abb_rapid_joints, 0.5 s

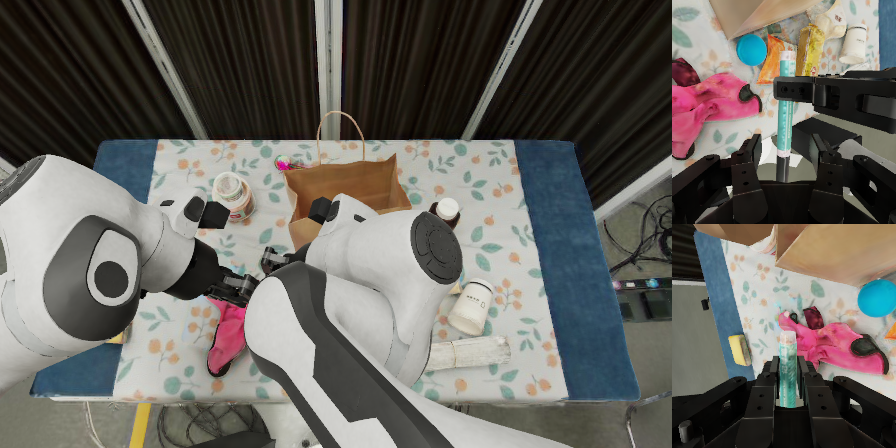R joints 41 -15 -1 -149 54 152 -40, 365 98 253, 9 58 -81, -13 -80 -58, 14. L joints 7 -36 -9 -156 -36 111 -20, 319 131 275, -8 -48 -87, -13 -86 49, 44. Camera 196 -17 884, 39 6 -92, 10 -99 -2
T_ROB_R: MoveAbsJ [41.1,-15.3,-1.5,-149.2,53.5,151.7,-40.5], vmax, fine, tool0;
T_ROB_R: g_MoveTo 14.5;
T_ROB_L: MoveAbsJ [6.9,-35.7,-8.6,-156.1,-36.4,110.5,-19.6], vmax, fine, tool0;
T_ROB_L: g_MoveTo 44.1;

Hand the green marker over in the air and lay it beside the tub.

T_ROB_R: MoveAbsJ [41.1,-15.3,-1.4,-149.2,53.5,151.7,-40.5], vmax, fine, tool0;
T_ROB_R: g_MoveTo 0.0;
T_ROB_L: MoveAbsJ [5.6,-34.4,-10.3,-158.4,-38.9,114.9,-19.0], vmax, fine, tool0;
T_ROB_L: g_MoveTo 40.4;
